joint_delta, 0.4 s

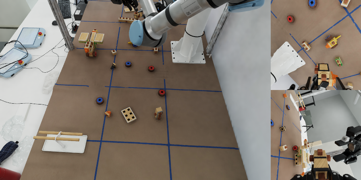R joints 5 -71 97 4 32 -63, 404 -111 267, 88 46 -9, 19 -18 97, 32. L joints -43 -163 -77 -57 -144 -102, 447 -71 324, -42 -14 -90, 74 -63 -25, 57. Camera 385 1124 1007, 2 -57 -82, -100 -4 0

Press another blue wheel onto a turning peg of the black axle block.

R500500500499501500468 L529528494442519450501
